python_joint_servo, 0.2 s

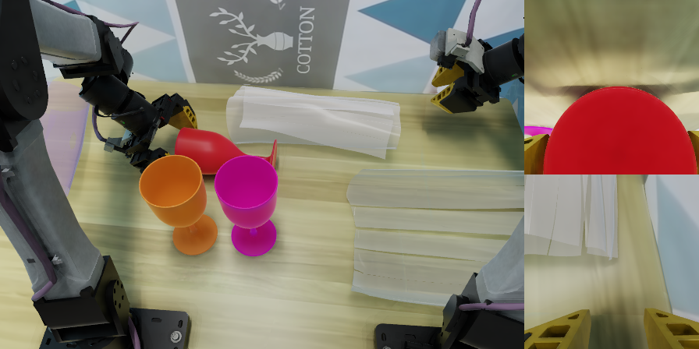R joints -19 120 92 -59 -39 -102, 419 -264 92, 24 59 -77, 97 -16 18, 35. L joints 10 112 68 -57 36 -72, 309 185 42, -5 -60 -80, 100 -9 0, 87. Camera -84 -5 568, 55 7 -83, 7 -100 -4
right.servo_j([-0.332, 2.099, 1.608, -1.028, -0.681, -1.778])
right.gripper.move(0.035)
left.servo_j([0.172, 1.960, 1.189, -0.995, 0.620, -1.256])
left.gripper.move(0.087)

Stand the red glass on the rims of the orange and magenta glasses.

right.servo_j([-0.346, 2.086, 1.666, -1.149, -0.681, -1.816])
right.gripper.move(0.036)
left.servo_j([0.168, 1.968, 1.198, -1.003, 0.625, -1.258])
left.gripper.move(0.068)
